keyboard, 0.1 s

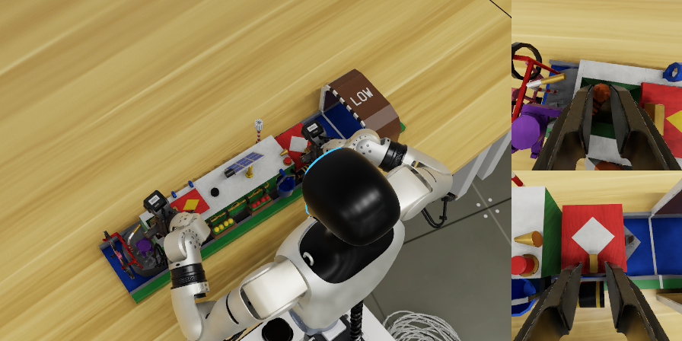R 116 1462 817, -33 81 48, 82 0 57, 24. L -201 1450 655, -46 75 47, 71 0 70, 16. Camera 1554, 0 88 47, 100 0 0

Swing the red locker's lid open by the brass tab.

R> x1 L> f3 x15
